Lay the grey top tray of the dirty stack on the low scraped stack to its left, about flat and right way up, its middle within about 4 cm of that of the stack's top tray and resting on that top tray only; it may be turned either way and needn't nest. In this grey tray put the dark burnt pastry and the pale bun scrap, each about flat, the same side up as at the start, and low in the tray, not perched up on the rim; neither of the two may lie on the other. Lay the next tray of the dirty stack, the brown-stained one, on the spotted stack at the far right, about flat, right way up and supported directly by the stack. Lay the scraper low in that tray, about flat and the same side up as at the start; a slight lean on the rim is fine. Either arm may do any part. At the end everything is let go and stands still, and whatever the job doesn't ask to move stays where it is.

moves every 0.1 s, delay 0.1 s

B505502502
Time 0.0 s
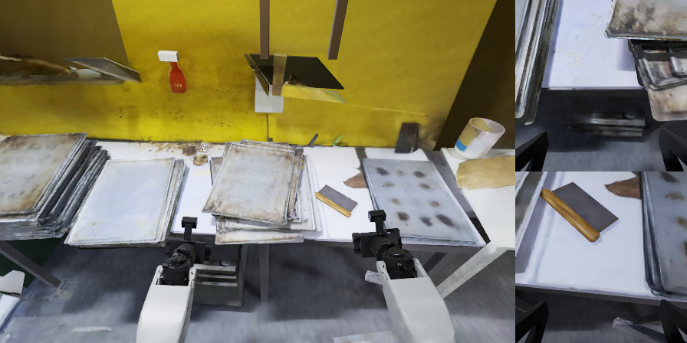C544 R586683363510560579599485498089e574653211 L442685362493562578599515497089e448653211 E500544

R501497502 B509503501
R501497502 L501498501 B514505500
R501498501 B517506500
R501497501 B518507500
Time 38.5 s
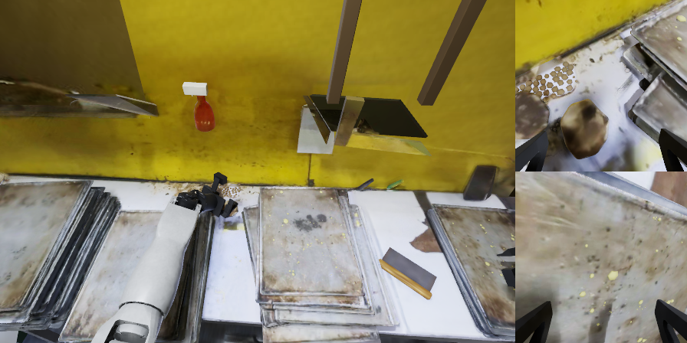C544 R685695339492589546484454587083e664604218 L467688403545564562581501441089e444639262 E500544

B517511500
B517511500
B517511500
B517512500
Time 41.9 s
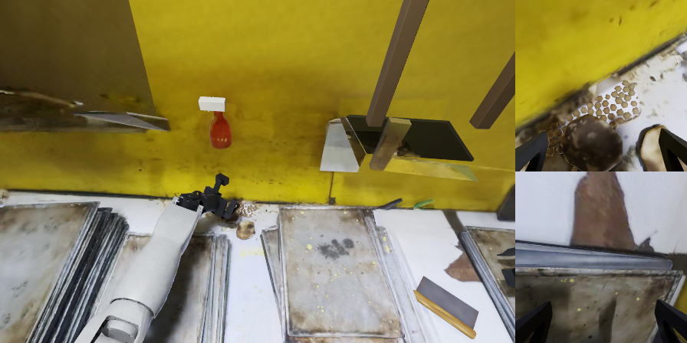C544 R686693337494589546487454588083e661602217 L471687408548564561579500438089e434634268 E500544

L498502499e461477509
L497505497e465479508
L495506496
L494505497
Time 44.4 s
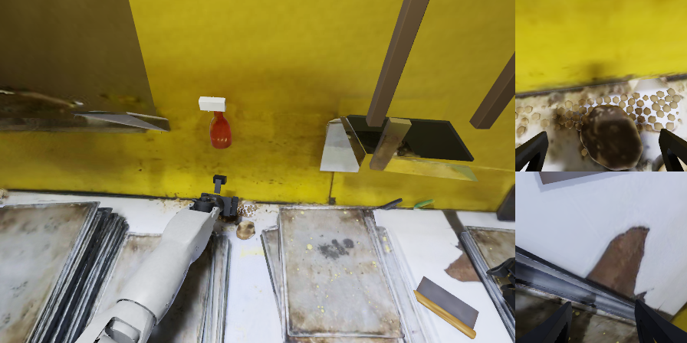C544 R674695330485592537444461573051e664595216 L466691410512570571598501482089e435635267 E500544

R485499493498481495500 L510513496496482499500
R485497495498481495500 L510515496496482499500
R486497496499481495500e506486507 L509514497496482499500
R486498495499481496500e506485508 L509512498496482499500
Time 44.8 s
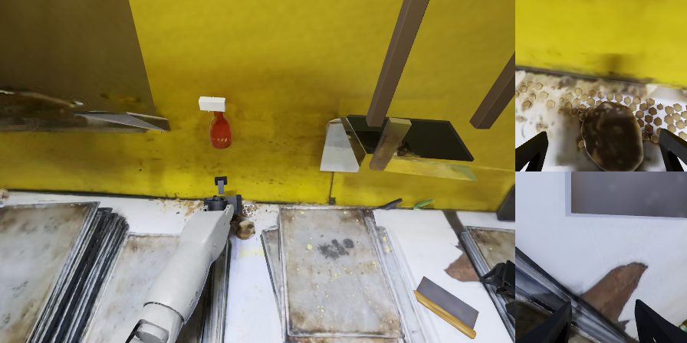C544 R668697327483594530423468556051e666593217 L466695409492573568600502510089e449638267 E500544

R488496496499481495500 L509511499496483499500
R489494499500481495500 L509510500496483499500
R486495497499481495500 L508506502497486499500
R486499494498481495500 L508503502498489499500
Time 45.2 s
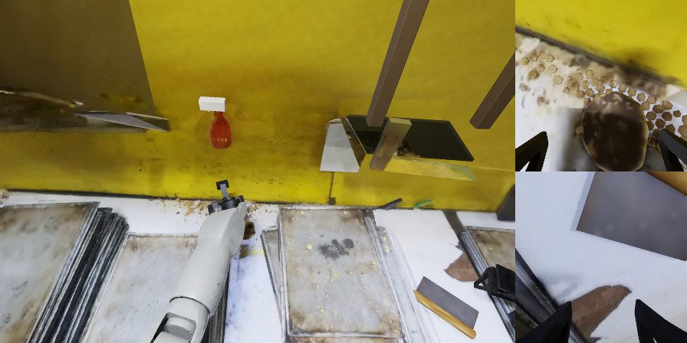C544 R663697324482595524409475533051e667589219 L467700408476576560594503534089e462638270 E500544

R485500494498481496500 L507502501499495499500
R486499495499481495500e504489509 L503502500
R487498495499481495500e504487510
R488494498499480495500 L498502499
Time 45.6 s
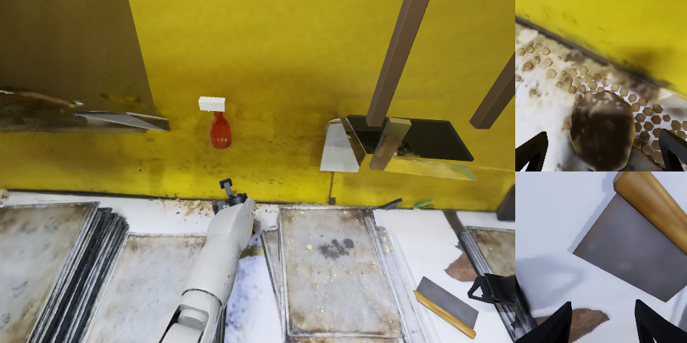C544 R656700319483597515402481508051e668587221 L470700409472577557591503540089e468636272 E500544

R489492503500481495500 L498501499
R487494500500482495500 L498501499
R485499493499481495500
R484501491498481495500
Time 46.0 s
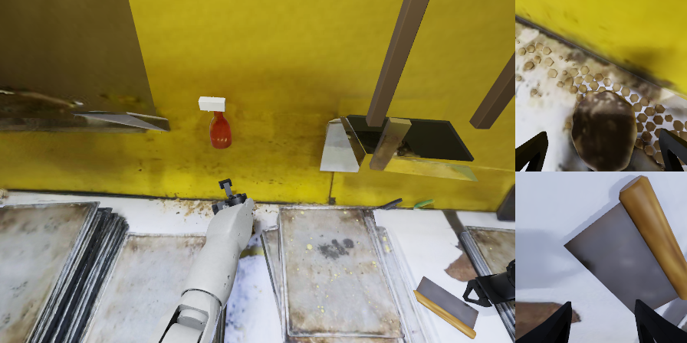C544 R652698319487598511402489481051e668585223 L469700409472577557591503540089e468636272 E500544

R485500492498482495500
R484497497499482496500e502492510
R483497497499481496500e502490512
R485496497499480495500
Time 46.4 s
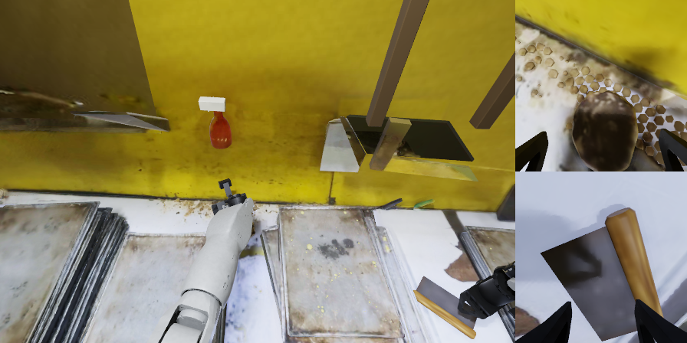C544 R646700314491599504409493458051e669584225 L469700409472577557591503540089e468636272 E500544

R489493504501485496500
R489494504501490498500
R490499499500491498500e502491510
R491500496499491498500e502490511
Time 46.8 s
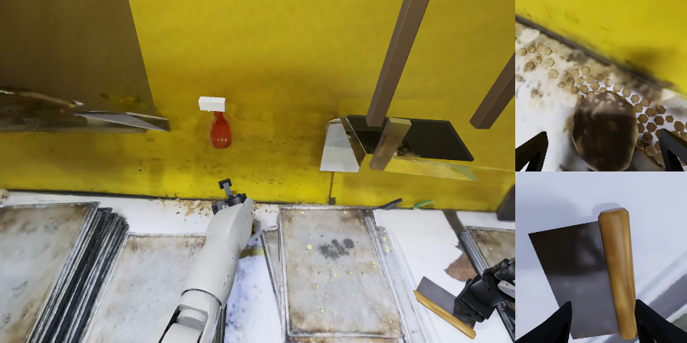C544 R641700313495600502419497441051e669583227 L469700409472577557591503540089e468636272 E500544

R491497500500491498500e502489511
R495492508502493498500
R496490510502494498500
R495495503501494498500
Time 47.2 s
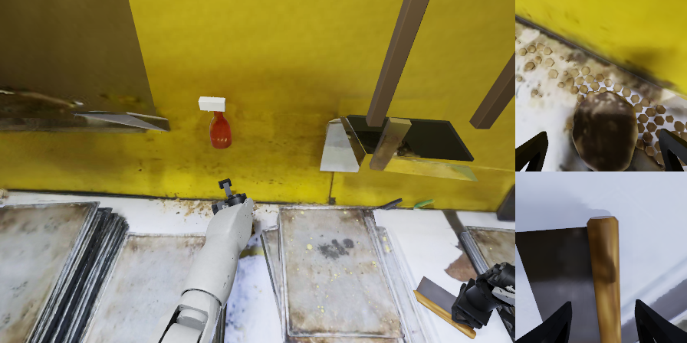C544 R639700311498600500425499434051e669581230 L469700409472577557591503540089e468636272 E500544

R494499497499493499500e502488511
R496497501500496499500
R499492510e501493507
R500492511
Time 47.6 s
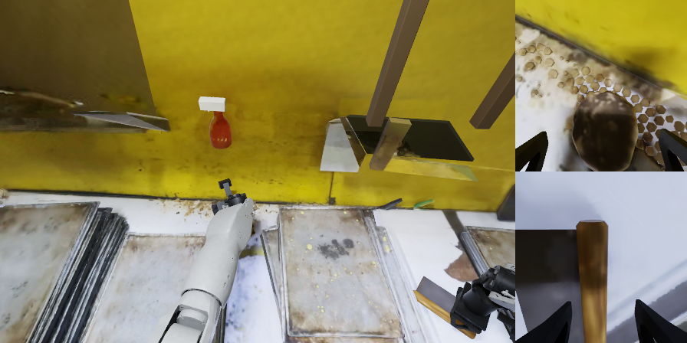C544 R636701309499600498430498429051e669579232 L469700409472577557591503540089e468636272 E500544

R501496506
R502499500
hold
hold
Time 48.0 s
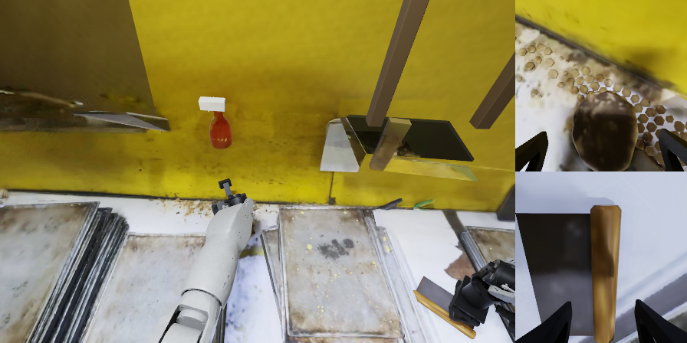C544 R637700312500600500430500429051e669578233 L469700409472577557591503540089e468636273 E500544

hold
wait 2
R495508500 L499514507500503500500
R491517500500502500500 L499527514500506500500
R490522500 L495527511499504502500
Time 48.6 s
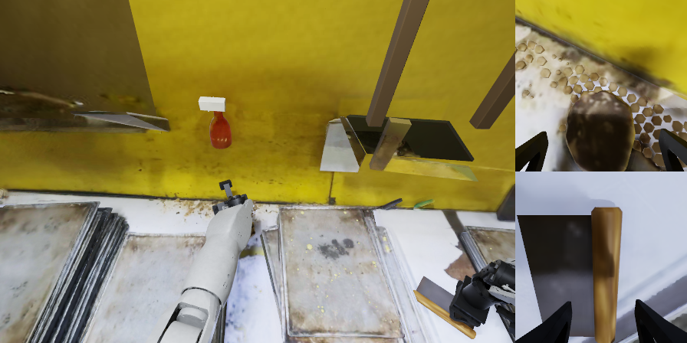C544 R637700312500600501429501430051e669579233 L470705410475578558593501538089e467635274 E500544

R491522499 L494515509
R496517500e496501514 L498508506
R499514500e497497514 L502507504
R499507504e498496514 L502507499
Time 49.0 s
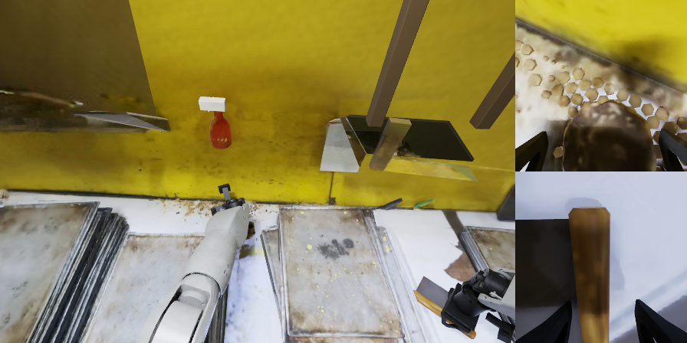C544 R635709308499600499428499430051e668582236 L466711413475577558593503536089e467630280 E500544

R499501514 L504508495
R498500511 L505509492
R497502505 L504510490
R498501503500499500495 L504509492499501500495
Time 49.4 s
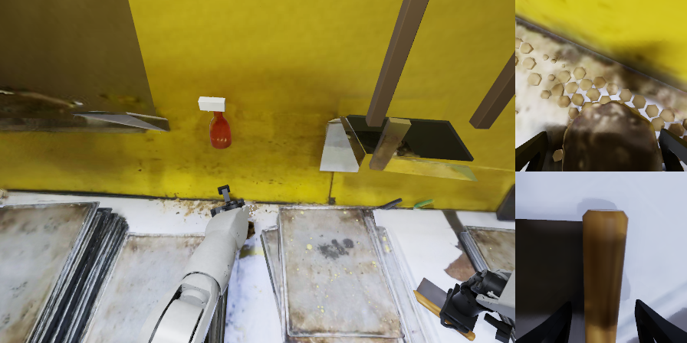C544 R635710310500600500428500430051e667581239 L466713412474576559593503537089e467630280 E500544

R497500502500499500495 L503508493499501500495
R497500503501500500492 L503507494499501500492
R497500502500500501492 L503508494499500499492
R497501501500500501492 L504507494498500499492
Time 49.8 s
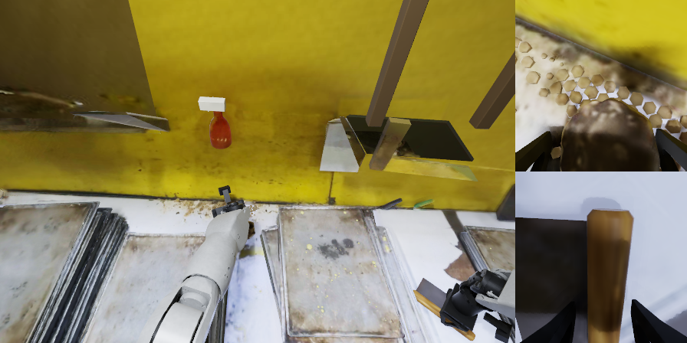C544 R635710311500600500428500430043e667582239 L467713412474576560593503536080e467631279 E500544

R498500501500499501492 L504507494498501499492
R499500500500500500492 L502507495498501499492
R499500500500500500492 L503507495499500499492
R500501499500500500492 L503506495499500499492
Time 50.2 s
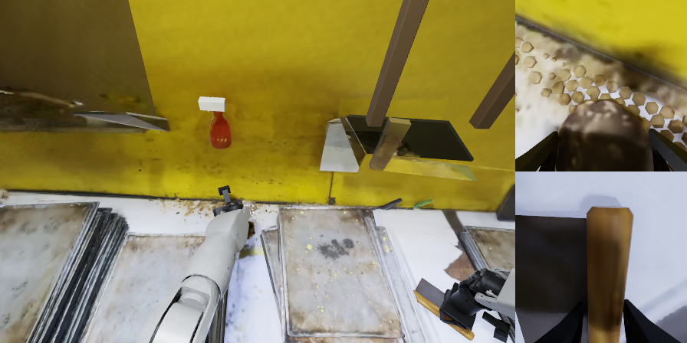C544 R634710311499600500429499430031e667582239 L466713412474576560593503536071e467631279 E500544

R501500500500500500492 L503506495499500499495
R501500500500500500495 L503506495499500499495
R501500500500500500495 L503507495499500499506
R501496499500500500506 L503501496
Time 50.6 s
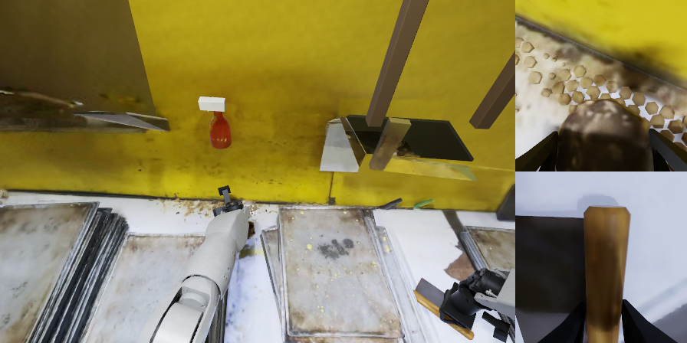C544 R634710311499600500429499430030e667582239 L466713412474576560593503536071e467631279 E500544

R501491500 L503495496
R502481499 L502481499e490506493
R502471501 L500468505e488504495
R505465502 L498456507
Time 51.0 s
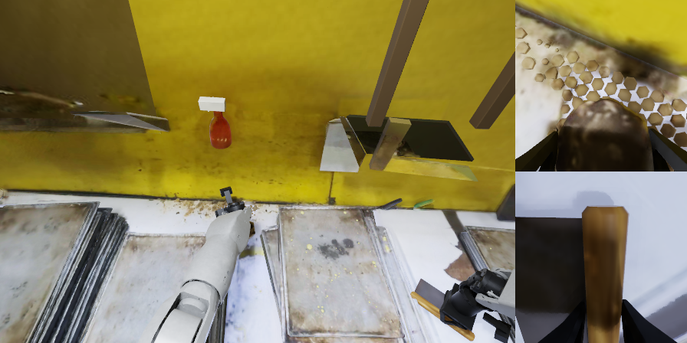C544 R633708310498600499429498430029e668580238 L470712409477579557594502535071e466633277 E500544

R507463505 L492449506503499502500
R506466505 L496448504503499501500
R505470504 L499451501
R504481503 L499469501
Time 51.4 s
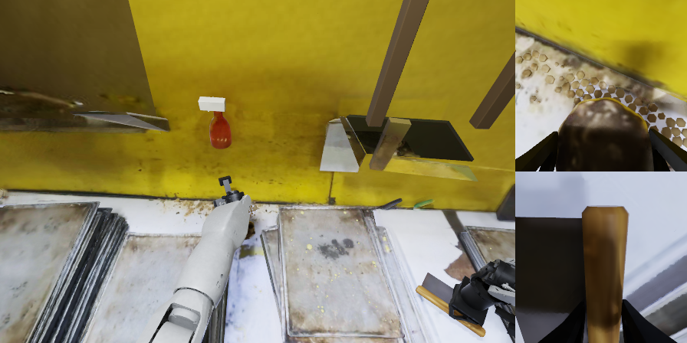C544 R634696310498600499429498430029e670574234 L470696409476578557594503535071e463636273 E500544

R504490503 L498484504
R503496502 L495491505
R503497501 L495491505
R503496501 L496490506
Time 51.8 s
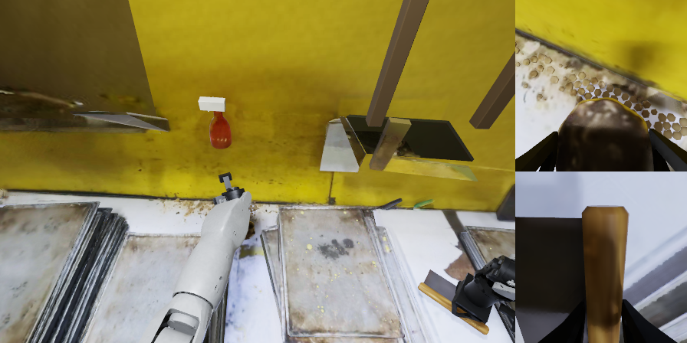C544 R634694310498600500429499430029e671573233 L470692408477578557594502535071e463637271 E500544

R503496501 L496490506
R503497502 L496492505
R501498502 L497494503
R500498501 L498495503
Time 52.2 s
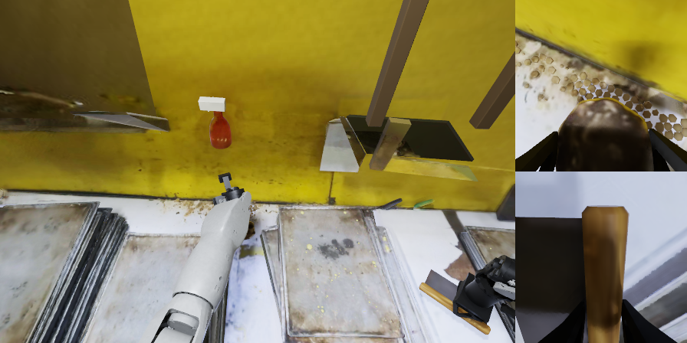C544 R634693311499600500429499430029e671572233 L470692408476578558594503535071e463637271 E500544

L499497502
hold
hold
hold
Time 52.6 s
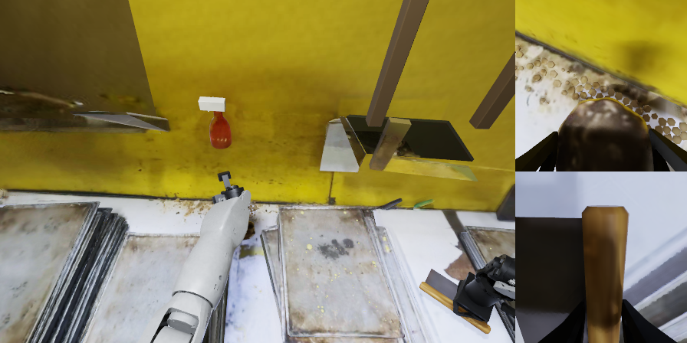C544 R635693311499600500429499430029e671572233 L470691409476578558593502536071e463637271 E500544

hold
R506500501500504500500
R512500502500508500500
R522501502500514499500
R530502500500518499500
R532504497499520499500
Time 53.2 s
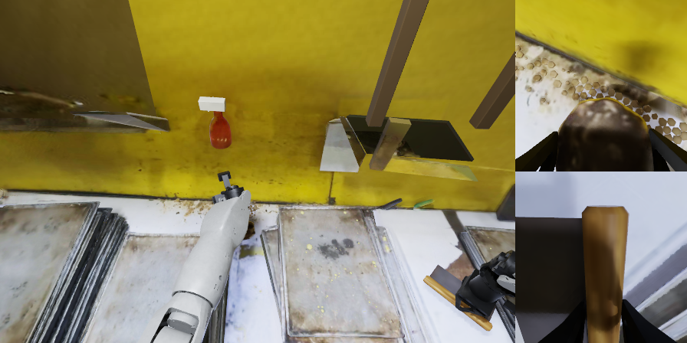C544 R638691313498600501420499440029e671572232 L470691409476578558593503536071e463637271 E500544

R531504496499520499500
R529503498499519499500
R528503499499519500500
R528503499499520500500
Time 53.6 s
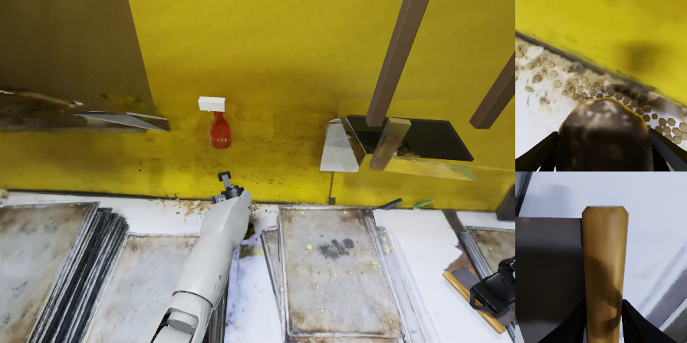C544 R649692313498600501406499465029e672571230 L470691409476578558593503536071e463637271 E500544

R528503498499520499500
R526503498499519499500 L492499493
R525503498499519500500 L484499486
R525503499499520500500 L475500479
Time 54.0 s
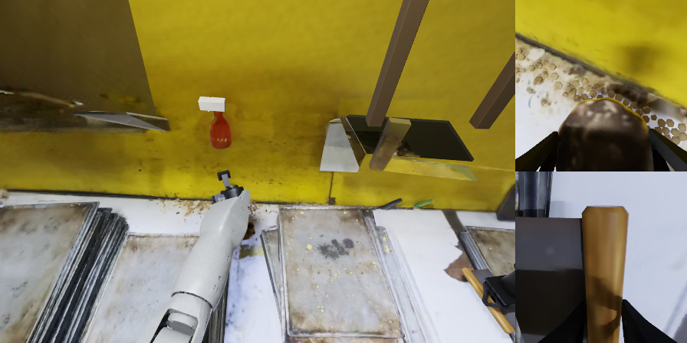C544 R659692314499600501400499493029e672570230 L469689409476577559593502535071e461638270 E500544

R526503499500520499500 L470504473
R526503500500519499500 L470506471
R525503499500519500500 L472503473
R525502500500520499500 L473501475e485511473
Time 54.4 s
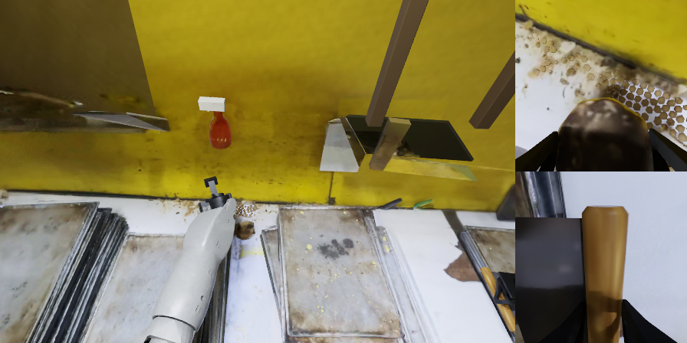C544 R668692314499600500402499520029e672571229 L458689400475577559593503536071e454642261 E500544

R524502500500520499500 L473500475e484510473
R524503501499520500500 L474500475
R525503501499520499500 L474501475
R525503501500519499500 L472502474
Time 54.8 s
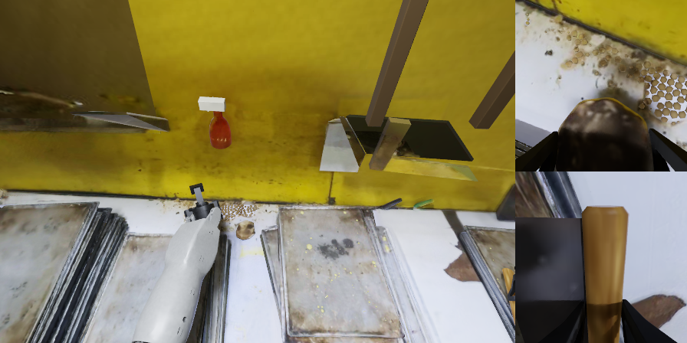C544 R678691315499600500412499547029e672571229 L447688391475577559593503536071e448646251 E500544

R521504501500519500500 L472502474
R522504501500520500500 L473501474
R524504501500520499500 L474501474
R525504501500520499500 L474501474e472500475
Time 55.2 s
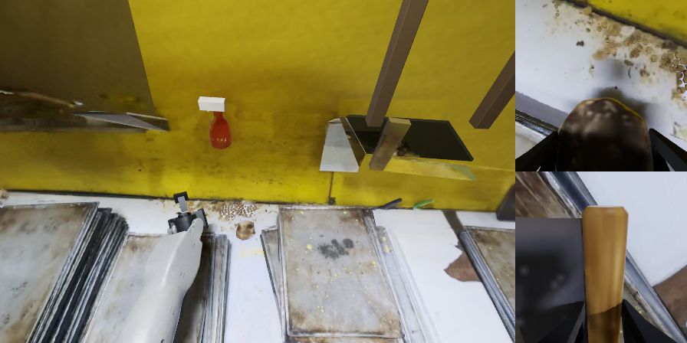C544 R687691316499600501428499570029e672572231 L436687382475577559593503536071e440647242 E500544

R525504501499519499500 L474501475e469498475
R525504501499519499500 L470499475
R525504502499520500500 L471499475
R526504502499520500500 L473500474
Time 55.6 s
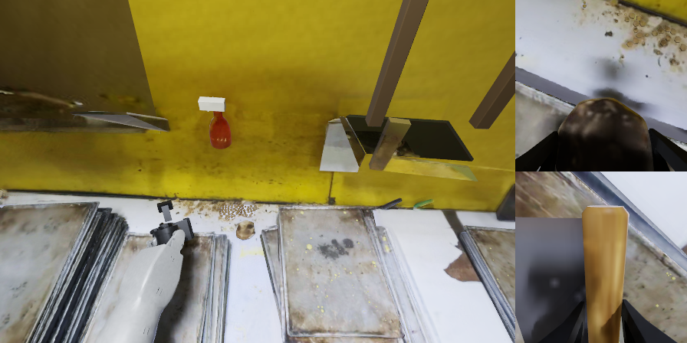C544 R697691317500600500450499587029e671574233 L425687373475577559593503536071e429646233 E500544

R528504501499520499500 L475502474e470492474
R526505501500519499500 L474502473e466490475
R525505501500518499500 L470500475
R518515499499512500500 L476507480
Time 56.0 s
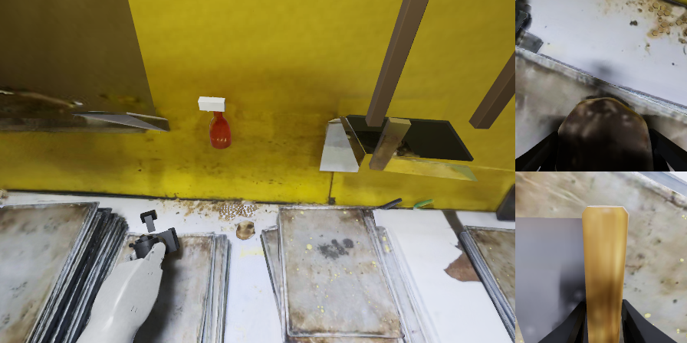C544 R707691318500600501475499597029e669577236 L415687364476577558593502536071e420644225 E500544

R510524499499507500500 L485515485
R500524498 L497517491e484493493
R495519498 L501515495e486493498
R496512498 L500508498
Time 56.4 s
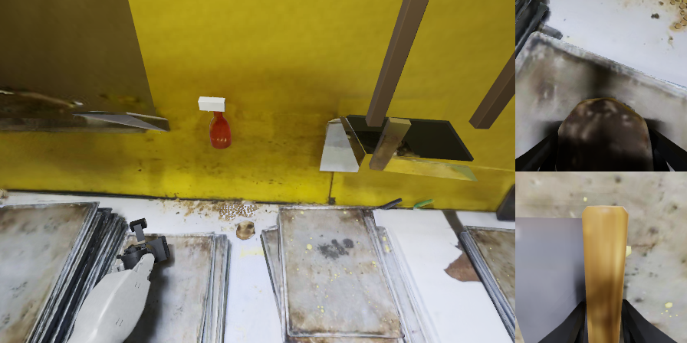C544 R712697318501600500485500599029e666583240 L411691359476577559593502536071e414642220 E500544

R499508497 L494501500
R500505496499500500517 L498500501500500500519
R501504495499500499517 L500500501500500500519e495498501
R500504496499500500511 L500500501500500500513
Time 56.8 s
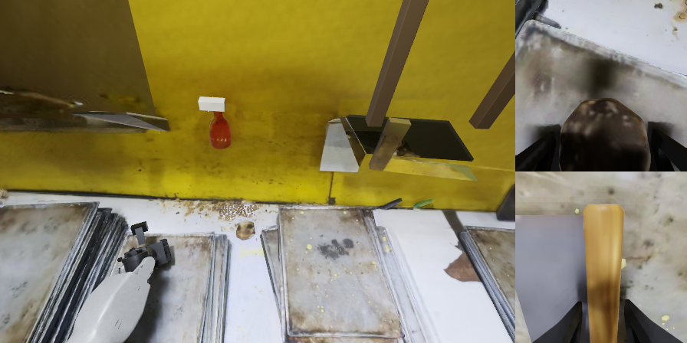C544 R711699319500600501485499599039e665584241 L410693359475578558593503536083e412641220 E500544

R500504496
R500504496
R500503496 L501501499
R499502498
